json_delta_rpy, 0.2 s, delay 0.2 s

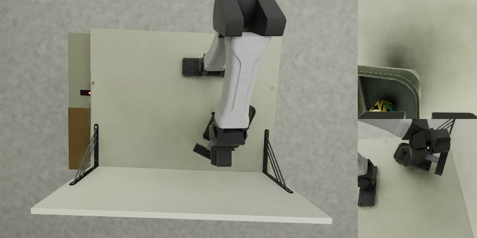R 193 57 74, 7 17 -98, -38 -91 -18, 3. Camera 154 -112 717, 8 1 -100, -4 100 1

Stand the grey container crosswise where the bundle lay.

{"arm": {"position": {"x": 0.9, "y": -22.8, "z": -0.3}, "rotation": {"roll": -0.1, "pitch": -0.1, "yaw": -5.7}, "grip": 0.00}}
